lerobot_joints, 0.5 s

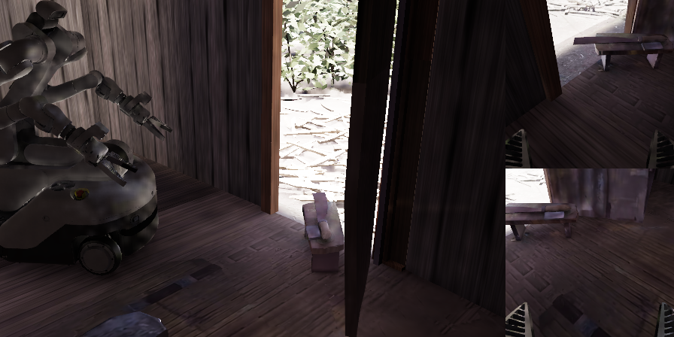R joints -105 0 11 -166 5 -60 7, 347 -263 312, 78 2 -63, 1 -100 -1, 118. L joints 105 -1 -11 -167 -5 60 -7, 345 268 316, 78 0 -63, 0 -100 0, 119. Base. Camera 918 -1793 914, -8 94 -34, 100 8 0
{"right_j1.pos": -105.0, "right_j2.pos": 0.4, "right_j3.pos": 10.9, "right_j4.pos": -165.8, "right_j5.pos": 5.0, "right_j6.pos": -59.7, "right_j7.pos": 7.1, "right_grip.pos": 99, "left_j1.pos": 105.2, "left_j2.pos": -0.6, "left_j3.pos": -11.5, "left_j4.pos": -166.7, "left_j5.pos": -5.1, "left_j6.pos": 60.4, "left_j7.pos": -6.9, "left_grip.pos": 99, "forward.pos": 0.0, "left.pos": 0.0, "turn_left.pos": 0.0}

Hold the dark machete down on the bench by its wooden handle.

{"right_j1.pos": -105.0, "right_j2.pos": 0.4, "right_j3.pos": 10.9, "right_j4.pos": -165.8, "right_j5.pos": 5.0, "right_j6.pos": -59.7, "right_j7.pos": 7.1, "right_grip.pos": 99, "left_j1.pos": 105.2, "left_j2.pos": -0.6, "left_j3.pos": -11.5, "left_j4.pos": -166.7, "left_j5.pos": -5.1, "left_j6.pos": 60.4, "left_j7.pos": -6.9, "left_grip.pos": 99, "forward.pos": 22.8, "left.pos": -4.6, "turn_left.pos": 0.1}
